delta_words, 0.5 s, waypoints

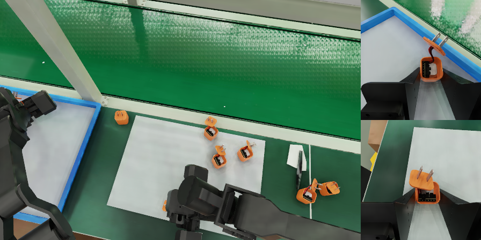R -13 657 43, -59 80 9, 15 0 99, 30. L -469 650 309, -41 71 57, 82 1 58, 27. Camera 681, 0 92 39, 100 0 0

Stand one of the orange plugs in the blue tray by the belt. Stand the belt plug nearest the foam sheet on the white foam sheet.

R left 1 up 1 away 1 tipaway 0 open 21 L up 1 away 2 tipaway 0 open 16
